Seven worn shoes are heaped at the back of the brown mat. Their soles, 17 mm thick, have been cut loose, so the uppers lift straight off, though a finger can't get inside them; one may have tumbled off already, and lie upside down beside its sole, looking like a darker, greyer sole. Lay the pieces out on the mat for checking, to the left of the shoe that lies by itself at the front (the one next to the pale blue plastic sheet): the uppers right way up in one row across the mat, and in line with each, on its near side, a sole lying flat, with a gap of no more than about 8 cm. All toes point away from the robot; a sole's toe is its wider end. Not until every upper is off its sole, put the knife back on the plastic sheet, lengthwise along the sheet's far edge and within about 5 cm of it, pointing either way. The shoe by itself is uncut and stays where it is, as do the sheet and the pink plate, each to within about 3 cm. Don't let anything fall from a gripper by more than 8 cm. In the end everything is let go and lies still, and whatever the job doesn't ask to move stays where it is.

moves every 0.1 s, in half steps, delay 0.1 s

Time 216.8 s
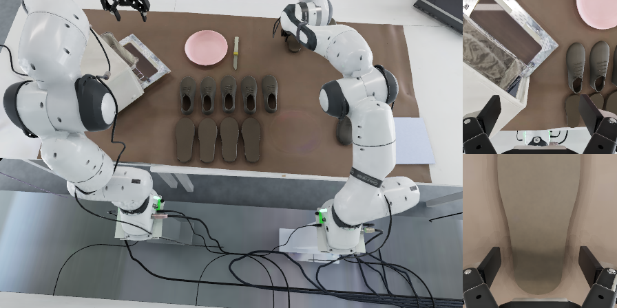C571 R572773488500599512600500503084e591687362 L412697440503600492600496493088e405641326

R500522498
R500516498
R500512498
R500508498
R500506498
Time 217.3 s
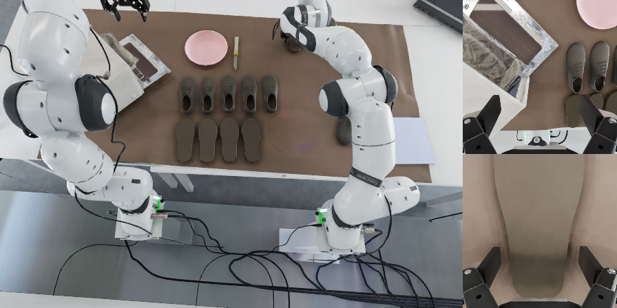C571 R572775488500599513600500503084e591688363 L412697440503600492600496493088e405641326

R500502496
R498498496
R498496496
R498494496
R500494496
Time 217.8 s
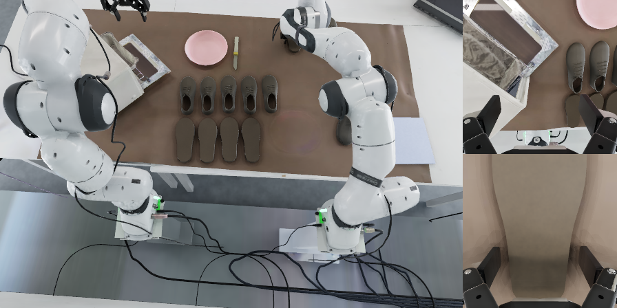C571 R572776488499599514600500503084e591687362 L412697440503600492600496493088e405641326

R502496496
hold
hold
hold
hold
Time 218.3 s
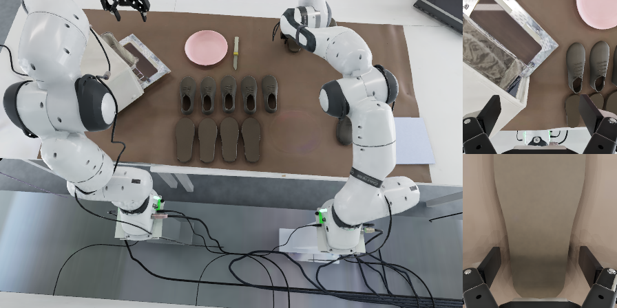C571 R572776487499599513600500503084e591686362 L412697440503600492600496493088e405641326

hold
hold
R500500502500502498460
R500500502500502498460
R500500502500502498460
R500498502500502498460
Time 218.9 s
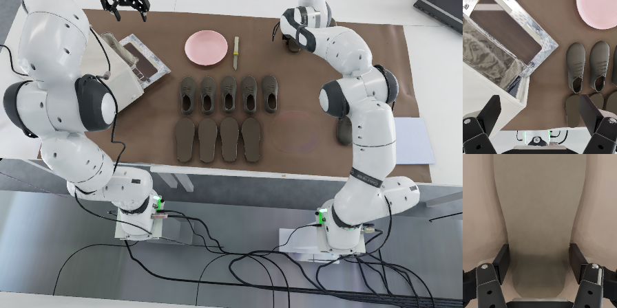C571 R572776487499599514600500503061e591686362 L412697440503600492600496493088e405641326

R500500502500502498460
R500500502500502498460
R500450502500502498460
R500404502
R502406502
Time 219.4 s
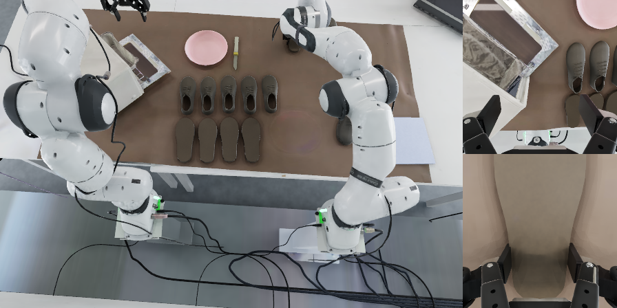C571 R572773487500599513600500503060e591685362 L412697440503600492600496493088e405641326

R504426504
R506460504
R506488504
R506498504
R506500506
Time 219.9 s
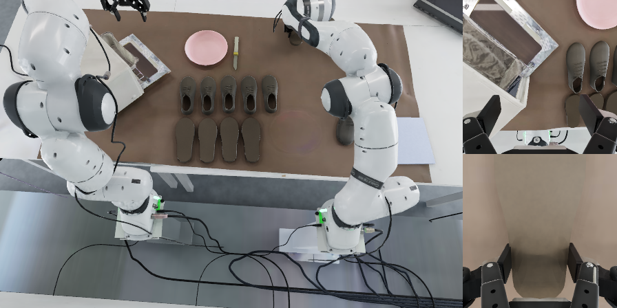C571 R571764487499599513600500502060e591682360 L412697440503600492600496493088e405641326

R504498506
R504498506
R502498506
R502498506
R502500506
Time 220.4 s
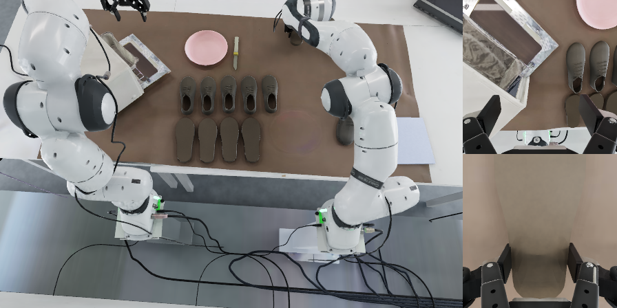C571 R572763487500599513600500502060e591683360 L412697440503600492600496493088e405641326

R502500504
R502500504
hold
hold
hold
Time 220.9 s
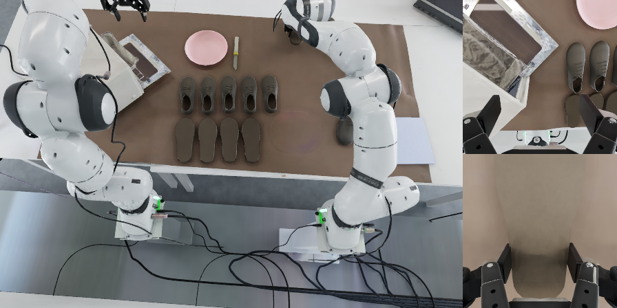C571 R572764488500599514600499502060e591683360 L412697440503600492600496493088e405641326

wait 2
R497494480
R494490462
R486486435
R480482407
R476480383
R483482389
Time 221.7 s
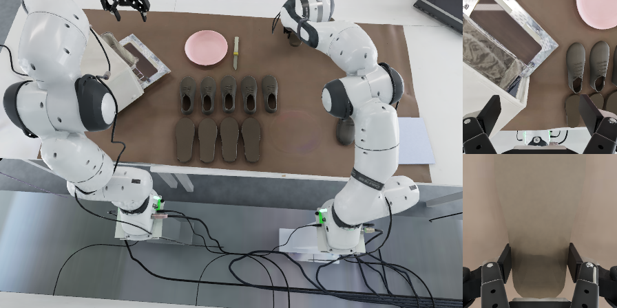C571 R569762482501599514600499502060e591677356 L412697440503600492600496493088e405641326

R486484381
R488490379
R488494373
R491496388
R491494384
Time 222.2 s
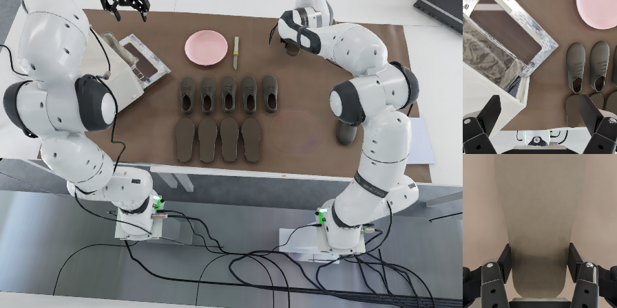C571 R565761467501599513600499502060e590663346 L412697440503600492600496493088e405641326

R490494382
R488494377
R491494390
R491494388
R491494384
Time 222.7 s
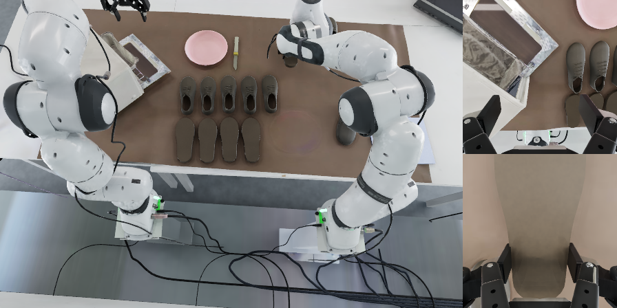C571 R562760452501599512600498502060e591654335 L412697440503600492600496493088e405641326

R488496379
R491496392
R489494388
R491494384
R488496377
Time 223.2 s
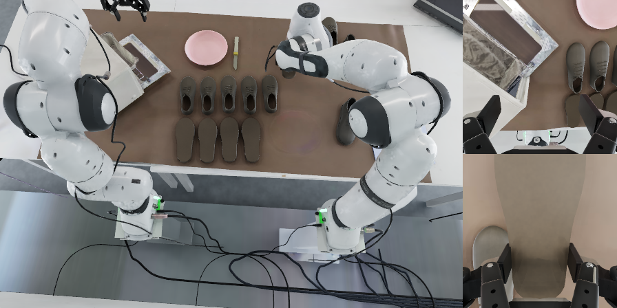C571 R559760437502599512600498502060e593647325 L412697440503600492600496493088e405641326

R491496392
R491496390
R491496386
R490498380
R493498394
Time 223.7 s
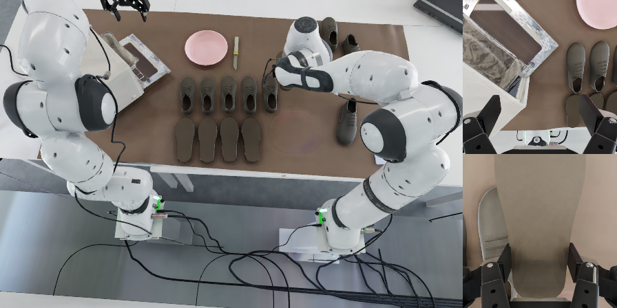C571 R555760421502599512600498502060e596643316 L412697440503600492600496493088e405641326

R493496390
R493496388
R490496380
R493496396
R495496392
